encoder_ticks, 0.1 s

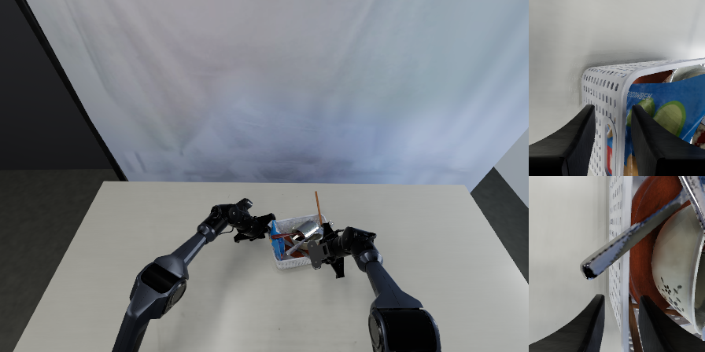R joints 3 102 -65 18 44 -113, 384 -245 108, 29 17 -94, 93 20 32, 24. L joints -29 137 -118 -32 49 -29, 470 -56 94, 26 -56 -79, 19 -77 61, 26. Camera -41 -45 942, 68 0 -74, 1 -100 1
2084,3208,1303,2253,2551,764,24,1723,3607,703,1684,2607,1719,26

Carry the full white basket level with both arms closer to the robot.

2094,3220,1323,2261,2510,757,24,1718,3626,684,1686,2590,1717,26
